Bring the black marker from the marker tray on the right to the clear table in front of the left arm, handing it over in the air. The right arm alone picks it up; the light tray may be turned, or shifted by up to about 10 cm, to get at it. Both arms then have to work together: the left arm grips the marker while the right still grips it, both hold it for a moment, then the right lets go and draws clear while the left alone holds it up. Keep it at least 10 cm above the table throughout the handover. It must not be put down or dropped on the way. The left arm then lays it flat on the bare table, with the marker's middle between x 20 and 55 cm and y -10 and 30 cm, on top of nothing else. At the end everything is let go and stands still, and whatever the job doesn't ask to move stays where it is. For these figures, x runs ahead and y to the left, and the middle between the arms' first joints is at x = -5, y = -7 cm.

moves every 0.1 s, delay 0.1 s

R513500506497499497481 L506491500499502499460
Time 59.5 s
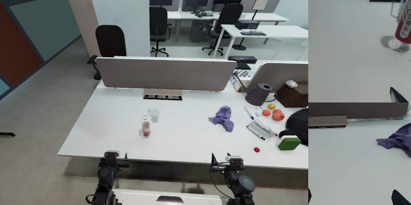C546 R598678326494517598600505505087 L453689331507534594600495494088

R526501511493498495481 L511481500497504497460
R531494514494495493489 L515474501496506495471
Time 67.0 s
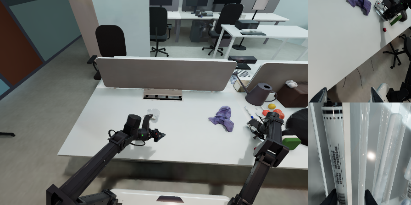C546 R699709372533593516581464546029 L516651338583548528555431453046

R503499501
R503500500
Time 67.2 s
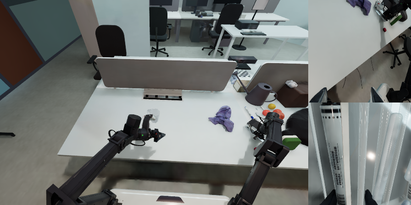C546 R699709372533593516581464547029 L516651338583548528555431453046

R503499500
R503499501
R502500500
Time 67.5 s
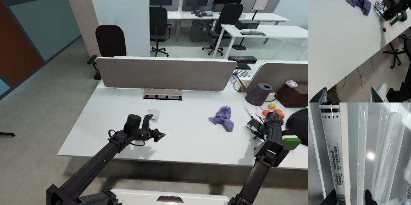C546 R699709372533593516581463546029 L516651338583548528555431453046

hold
hold
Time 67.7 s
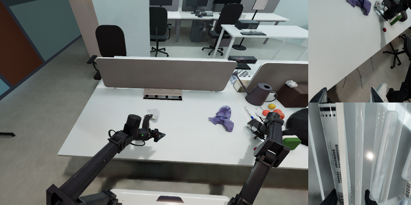C546 R700709372533593516581463546029 L516651338583548528555431453046

hold
hold
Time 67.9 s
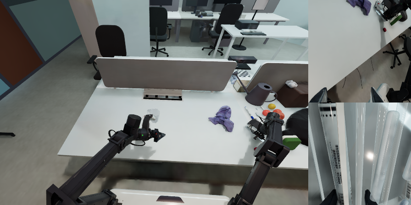C546 R700709372533593516581463546029 L516651338583548528555431453046

R500500500500500500471
R500500500500500500471
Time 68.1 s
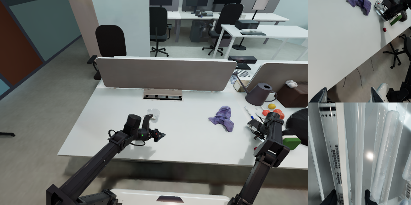C546 R700709372533593516581463546015 L516651338583548528555431453046

R500500500500500500485
R500500500500500500486
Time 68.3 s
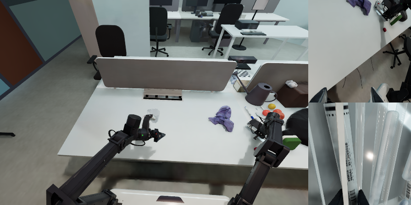C546 R700709372533593516581463546015 L516651338583548528555431453046

R500500500500500500486
hold
R497492498
R493484497
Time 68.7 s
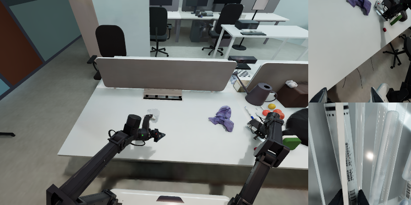C546 R699709372533593516581463546015 L516651338583548528555431453046

R486470494
R479461492
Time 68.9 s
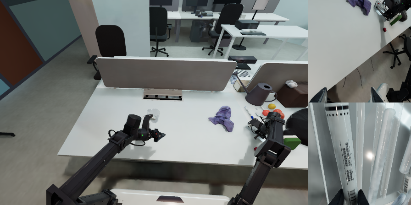C546 R698704371533593517581463546015 L516651338583548528555431453046

R479465492
R481474494
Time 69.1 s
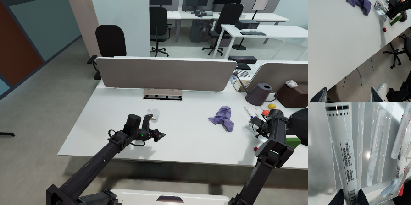C546 R694695370534592518580462547015 L516651338583548528555431453046

R488490495
R496498496
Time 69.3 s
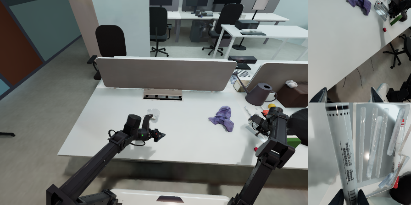C546 R691692370533593518580462547015 L516651338583548528555431453046

R500501497
R500501498
